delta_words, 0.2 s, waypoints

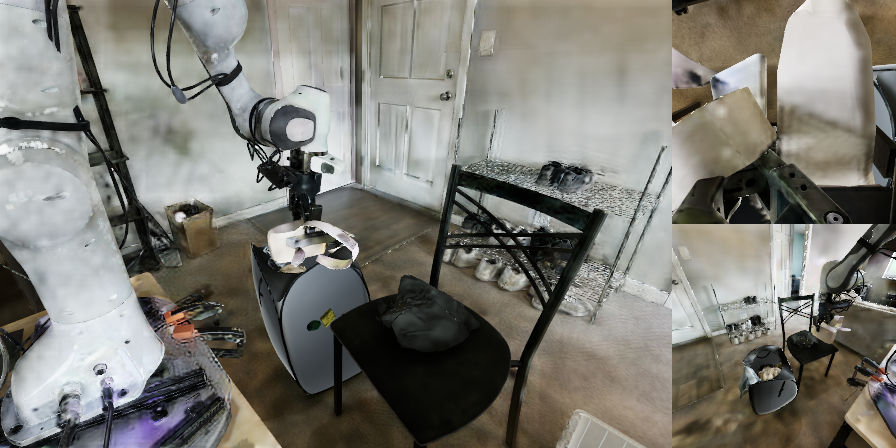R -97 409 765, -12 99 -7, -49 0 87, 68. Camera 479, -1 45 89, 100 3 0

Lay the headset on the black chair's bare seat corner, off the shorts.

R right 85 down 38 near 11 tipaway 1 cw 6 tipright 1 close 40
